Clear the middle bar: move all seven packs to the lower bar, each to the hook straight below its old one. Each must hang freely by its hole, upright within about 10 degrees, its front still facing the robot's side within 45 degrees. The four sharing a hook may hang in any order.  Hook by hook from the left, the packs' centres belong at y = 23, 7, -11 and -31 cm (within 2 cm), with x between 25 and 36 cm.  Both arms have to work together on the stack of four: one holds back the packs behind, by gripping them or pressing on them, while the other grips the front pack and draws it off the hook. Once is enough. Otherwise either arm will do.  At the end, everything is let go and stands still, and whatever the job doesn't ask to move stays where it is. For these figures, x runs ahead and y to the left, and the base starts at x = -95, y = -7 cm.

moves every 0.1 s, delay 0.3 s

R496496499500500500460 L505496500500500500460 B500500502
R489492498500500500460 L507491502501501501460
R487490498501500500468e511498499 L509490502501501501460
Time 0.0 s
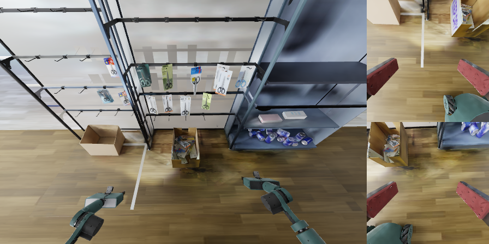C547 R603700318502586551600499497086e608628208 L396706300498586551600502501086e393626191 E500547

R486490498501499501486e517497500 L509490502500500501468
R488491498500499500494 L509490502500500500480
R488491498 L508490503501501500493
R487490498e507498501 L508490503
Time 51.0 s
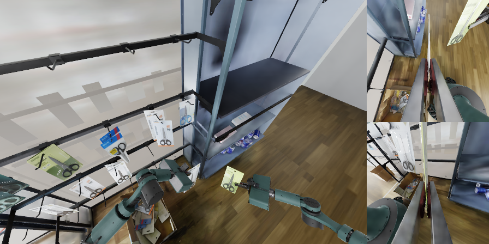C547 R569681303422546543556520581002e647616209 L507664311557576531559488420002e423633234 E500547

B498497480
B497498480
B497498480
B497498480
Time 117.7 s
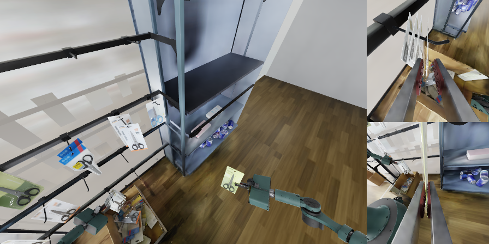C547 R568683304422546541555520581002e647618212 L376742288524570568595499468014e363628202 E500547

L505493490
L506493491
L507493491
L508493491
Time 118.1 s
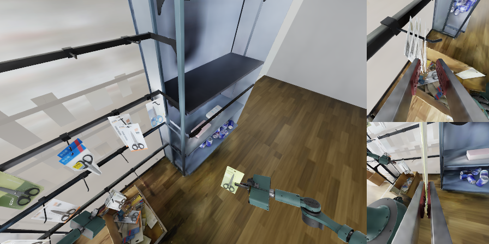C547 R568683304422546541555520581002e648618212 L377739284524570568595499467021e362626196 E500547

L507493491
L504496495
L501499498
hold
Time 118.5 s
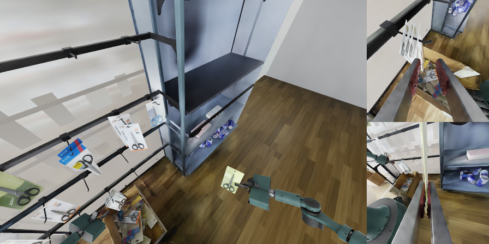C547 R568683304422546541555520581002e648618212 L380736280524570568595499467021e363625190 E500547

hold
R492504498500497500499e497502505
R470515490500491500499e487510516
R442526481501482501499e474518529
R421530472503474502499e461522542
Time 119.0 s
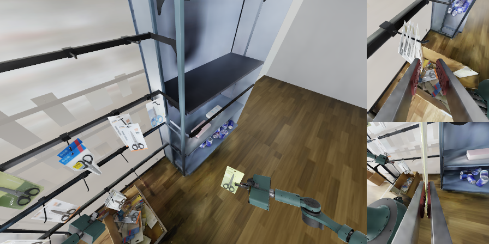C547 R568683304421546541554520582002e646619213 L380735280524570568595499467021e363624188 E500547

R414527468505469502499e453519550
R417523467508467501499e447514554
R429517471510467499499e447506553
R447512477510471498499e452500546
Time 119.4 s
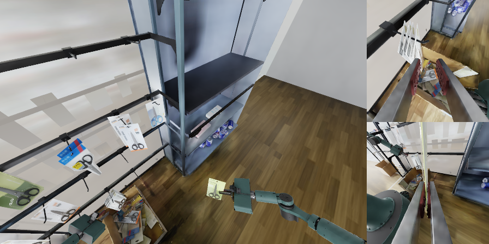C547 R543694295412545517527517595002e635625226 L380735279524570568595499468021e363624188 E500547

R462507484510476499499e460496536
R480504492506485499499e475496522
R493501498502495499499e490498509
hold
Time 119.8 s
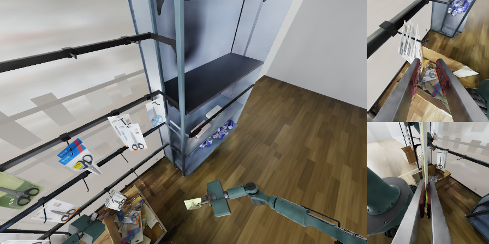C547 R517701284412546485486505599002e616628245 L380735279524570568595499468021e363624188 E500547

hold
hold
hold
L518501495499503499500e503501497
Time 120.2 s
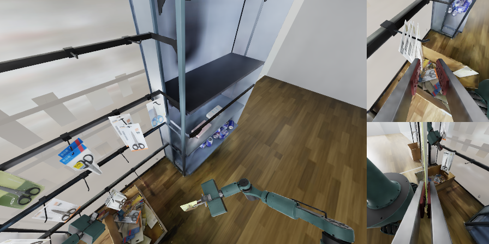C547 R512702282415547477474500597002e610627250 L380735279524570568595499468021e364624188 E500547

L568502481497510496500e516504489
L626495466496518494500e532507478
L662475458499523492500e545507471
L598479475500513494500e528503482
L595463480502513495500e532501481
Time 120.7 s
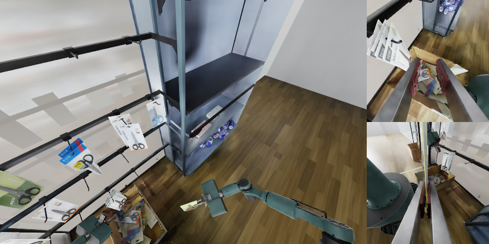C547 R512702282415547477474500597002e610627250 L400735274533570563590495457021e368625185 E500547

L636427482507518493500e551498473
L589447489505510494500e537498480
L565443500506505496500e535495483
L573420507510506497500e545492480
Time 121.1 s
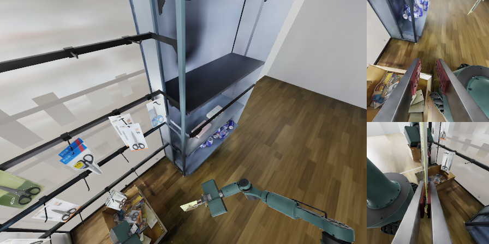C547 R512702282415547477474500597002e610627250 L455719263555565552575489435021e384627176 E500547

L558420513509503496500e544490483
L526453511505501498500e527493490
L509482505e510497497
L502497500
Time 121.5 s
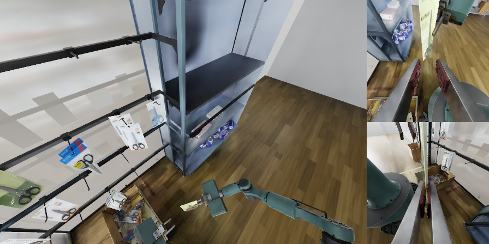C547 R512702282415547477474500597002e610627250 L487689264565554553567493426021e401625168 E500547

hold
hold
hold
hold
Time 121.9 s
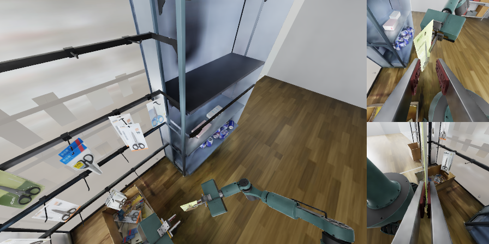C547 R512702282415547477474500597002e610627250 L491681266566552555566495425021e406624166 E500547

L500502505500506503500
L500504510499511505500
L500503514500513505500
L500503513500514506500
L500503513500514506500
L500503514500513506500
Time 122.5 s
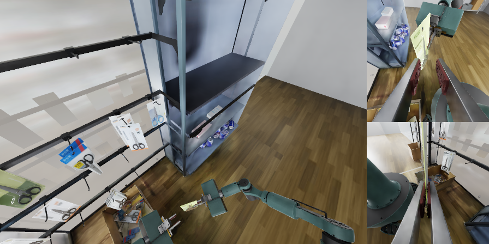C547 R512702282415548477474500597002e610627250 L491683267568556546558496419021e401628174 E500547

L499504513500513506500
L499504512500513505500
L500502509500509503500
L502501508500506502500e503503518
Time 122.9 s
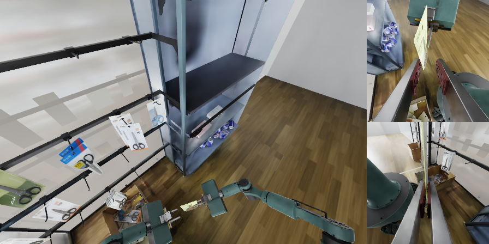C547 R512702282415548477474500597002e610627250 L491685271571562532541499409021e391636193 E500547

L504500508500506502500e508503515
L504500506500505502500
L505499505
L506500503
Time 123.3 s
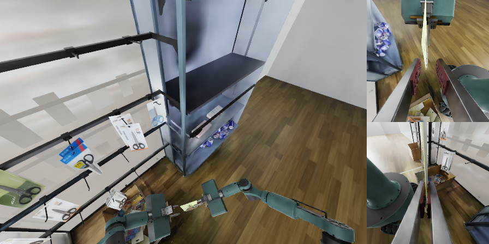C547 R512702282415548477474500597002e610627250 L492686274572566521528501404021e388638206 E500547

L506499502
L505499502e513501496
L505499502e514501495
L505499501
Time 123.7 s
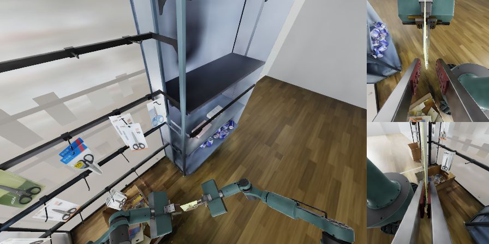C547 R512702282415548477474500597002e610627250 L494686276572567519525501403021e390639210 E500547

L504499501
L504499501
L503500501
L503500501e510500496
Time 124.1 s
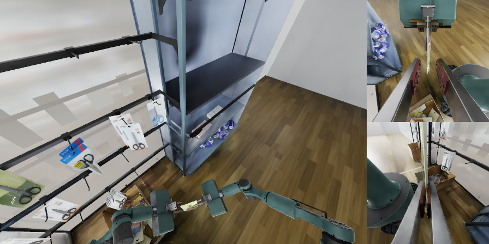C547 R512702282415548477474500597002e610627250 L496685278572567520525502403021e394639209 E500547

L502500501e510500495
L502499501
L502500500
L503499500
